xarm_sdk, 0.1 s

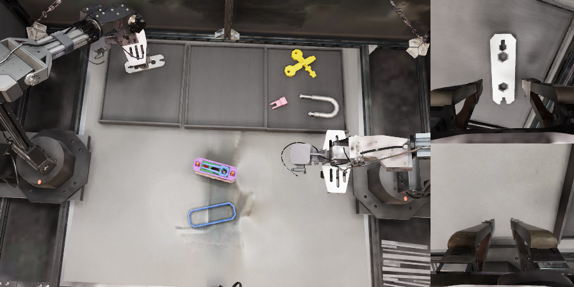R 12 -269 103, -1 0 -100, 100 0 -1, 20. L 325 241 54, 0 0 -100, 96 27 0, 51. Camera -164 10 1061, 23 1 -97, 5 -100 0
right.set_servo_cartesian([12.2, -269.3, 103.5, -179.7, -0.2, 89.8])
right.set_gripper_position(324)
left.set_servo_cartesian([325.4, 240.8, 54.0, 179.8, 0.3, 105.5])
left.set_gripper_position(830)

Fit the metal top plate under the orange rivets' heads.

right.set_servo_cartesian([12.1, -269.4, 103.3, -179.7, -0.2, 89.9])
right.set_gripper_position(333)
left.set_servo_cartesian([325.3, 242.9, 45.5, 180.3, 0.1, 106.3])
left.set_gripper_position(838)
